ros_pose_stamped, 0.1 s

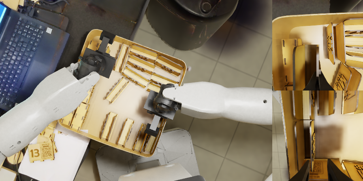R 301 -73 129, -15 11 -98, 57 82 1, 24. L 512 70 172, 29 -20 -94, -58 -81 0, 3. Camera 298 9 1466, 6 -2 -100, -22 -98 0
right_pose: {position: {x: 0.3013, y: -0.0734, z: 0.1288}, orientation: {x: -0.295, y: -0.951, z: -0.030, w: 0.088}}
right_gripper: {position: 0.0243}
left_pose: {position: {x: 0.5119, y: 0.0703, z: 0.1716}, orientation: {x: 0.936, y: -0.303, z: 0.170, w: 0.053}}
left_gripper: {position: 0.0027}

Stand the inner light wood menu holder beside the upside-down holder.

right_pose: {position: {x: 0.2962, y: -0.0816, z: 0.1051}, orientation: {x: -0.296, y: -0.951, z: -0.037, w: 0.083}}
right_gripper: {position: 0.0242}
left_pose: {position: {x: 0.5101, y: 0.0678, z: 0.1376}, orientation: {x: 0.937, y: -0.296, z: 0.179, w: 0.052}}
left_gripper: {position: 0.0000}
